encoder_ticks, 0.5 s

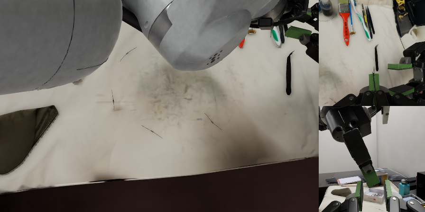R joints 66 -80 -110 -144 22 119 -123, 410 -260 248, 17 95 27, 98 -17 0, 35. L joints -67 6 16 -130 2 169 -48, 416 -217 250, 37 -40 -84, -16 -91 37, 0. Camera -10 -3 841, 39 -2 -92, 0 -100 2
2797,1143,794,414,2295,3402,644,35,1280,2120,2230,574,2070,3967,1504,0

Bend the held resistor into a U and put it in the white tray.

2819,1134,785,404,2298,3433,628,35,1280,2123,2230,574,2070,3969,1504,0
